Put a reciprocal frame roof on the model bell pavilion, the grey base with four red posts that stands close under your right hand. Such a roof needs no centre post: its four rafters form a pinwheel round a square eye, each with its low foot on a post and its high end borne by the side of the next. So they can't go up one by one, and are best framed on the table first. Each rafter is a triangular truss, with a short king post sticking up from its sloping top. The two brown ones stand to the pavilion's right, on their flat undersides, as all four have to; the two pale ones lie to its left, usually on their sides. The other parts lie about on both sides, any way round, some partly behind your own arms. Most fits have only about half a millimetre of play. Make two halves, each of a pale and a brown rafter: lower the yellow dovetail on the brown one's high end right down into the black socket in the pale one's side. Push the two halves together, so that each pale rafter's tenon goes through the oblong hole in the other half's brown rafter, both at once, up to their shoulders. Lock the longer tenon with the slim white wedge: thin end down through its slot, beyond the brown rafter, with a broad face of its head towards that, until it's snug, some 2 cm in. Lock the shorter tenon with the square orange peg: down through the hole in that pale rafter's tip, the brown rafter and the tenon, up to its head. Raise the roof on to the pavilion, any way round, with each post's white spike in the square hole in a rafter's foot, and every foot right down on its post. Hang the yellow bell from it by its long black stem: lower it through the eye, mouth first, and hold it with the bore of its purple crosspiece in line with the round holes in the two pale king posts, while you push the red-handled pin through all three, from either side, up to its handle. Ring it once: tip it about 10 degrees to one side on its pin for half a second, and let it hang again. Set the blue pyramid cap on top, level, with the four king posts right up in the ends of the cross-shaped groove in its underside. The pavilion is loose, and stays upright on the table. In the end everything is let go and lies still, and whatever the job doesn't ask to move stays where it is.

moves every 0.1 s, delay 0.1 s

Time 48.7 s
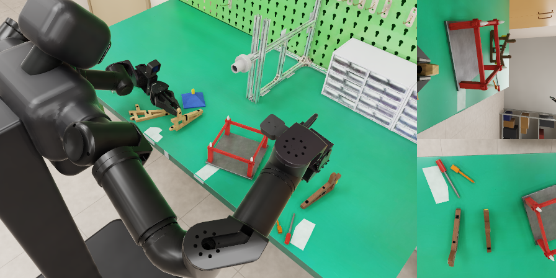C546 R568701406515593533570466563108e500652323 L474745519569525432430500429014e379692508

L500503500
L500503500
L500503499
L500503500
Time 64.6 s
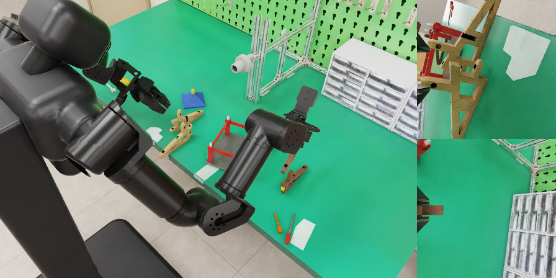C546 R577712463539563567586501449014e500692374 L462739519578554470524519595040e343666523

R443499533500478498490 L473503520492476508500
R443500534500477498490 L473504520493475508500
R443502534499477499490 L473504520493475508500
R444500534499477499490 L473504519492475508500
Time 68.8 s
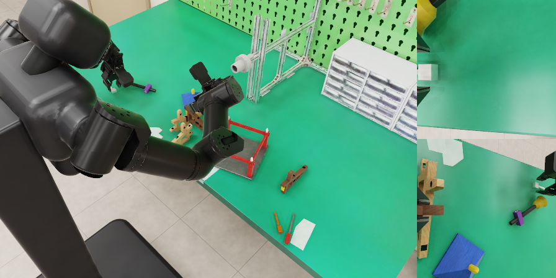C546 R487738520449571550570501571014e500682409 L396762578483597520423500436040e343670521

R498501500 L497507499
R498501500e503497499 L498503499
R498501500 L498502499500500501460
L498502499500500501460
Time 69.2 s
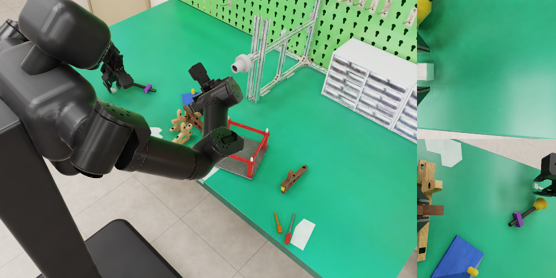C546 R486739520449571549570501571014e500682409 L396764578483597520423500436027e344671521

L499502499500500500473
L499502499500500500482
L498502499500500500482
L498502498500500500482
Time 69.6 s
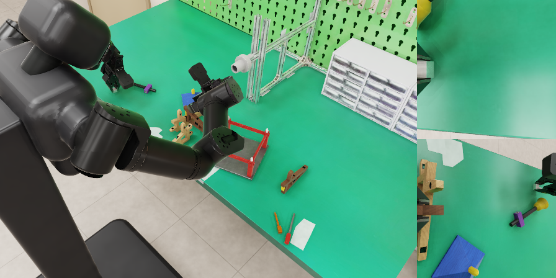C546 R486739520449571549570501571014e500681409 L396764579483596520423500436019e344671521

L499497498
L499493498
L499488500
L499486502
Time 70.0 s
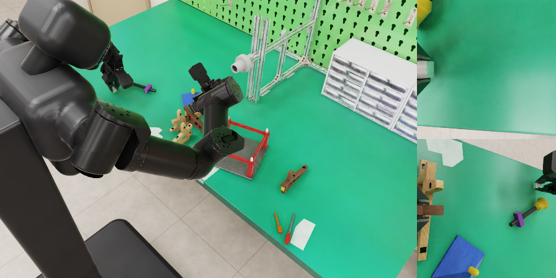C546 R486739520449571549570501571014e500681409 L396762577483597520423500436019e342670521

L500489502
L501490502
L500490501
L500490502
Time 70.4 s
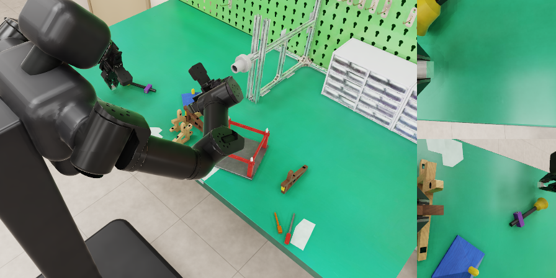C546 R486739520449571549570501571014e500681409 L395758577483597520423500436019e341668522

L500491502
L501491502
L501490502
Re504496499 L501493502
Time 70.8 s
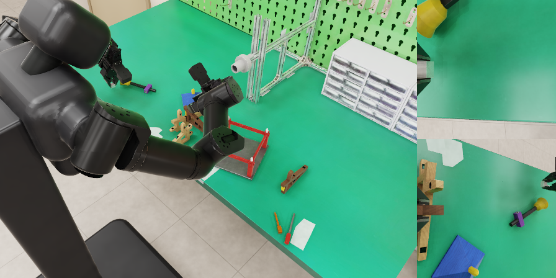C546 R486739520449571549570501571014e501681409 L395755578483597520423499436019e340667522

Re504496499 L500496502
L500498501
L500498501
hold
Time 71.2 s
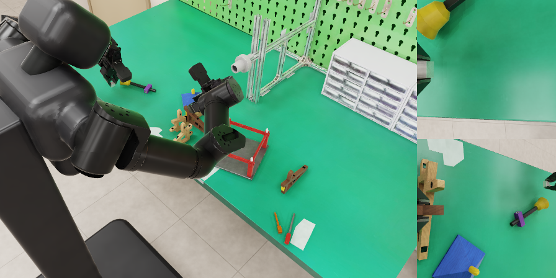C546 R487739520450571549570500571014e501680409 L395755578483597520423500436019e340666522

hold
hold
hold
hold
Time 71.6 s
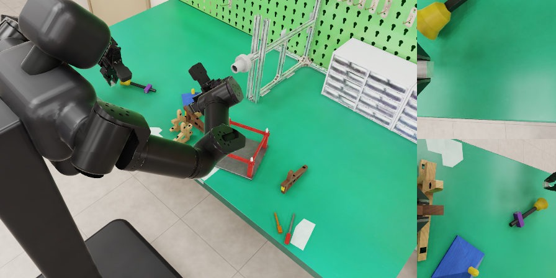C546 R486739520449571549570501571014e501680409 L395754578483597520423500436019e340666522

R500501501
R499502502
R498503501
R498503500
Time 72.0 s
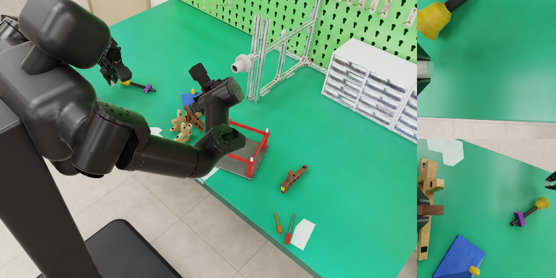C546 R486739520449571549570501571014e501680409 L395754578483597520423500436019e340666522

R498503499
R497504498
R497504498
R498505498
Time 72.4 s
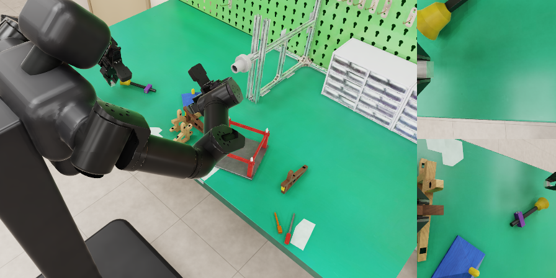C546 R486740520449571550570501571014e501681409 L395754578483597520423500436019e340666522

R498506499
R499508499
R499509500
R499509500
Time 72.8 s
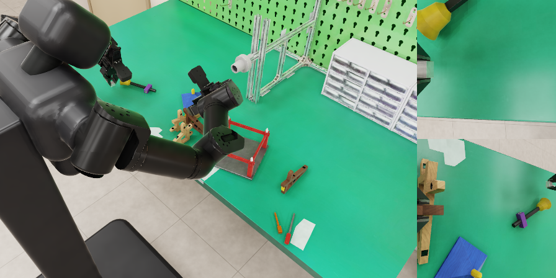C546 R486743520449571550570500571014e500681409 L395754578483597520423500436019e340666522

R499508500
R499507499
R498507499e501498501
R498507500e501498501
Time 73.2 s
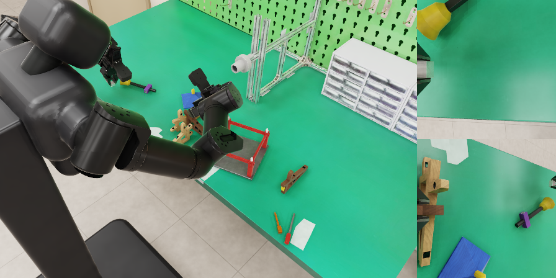C546 R485745520449570550570501571014e500682410 L395754578483597520423500436019e340666522

R501506500
R501505499
R500504499
R500503499
